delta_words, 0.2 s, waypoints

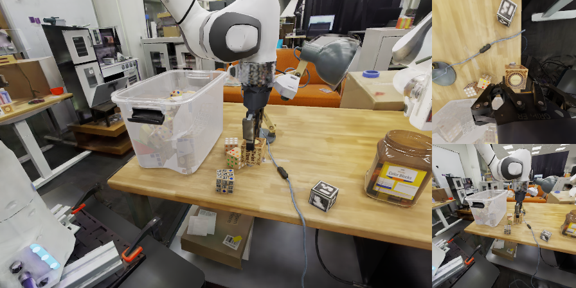R 88 302 531, -1 100 -1, -37 -2 -93, 58. Camera 486, -3 49 87, 100 5 0

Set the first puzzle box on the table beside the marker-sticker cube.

R right 13 down 37 near 3 ccw 1 tipright 1 close 40
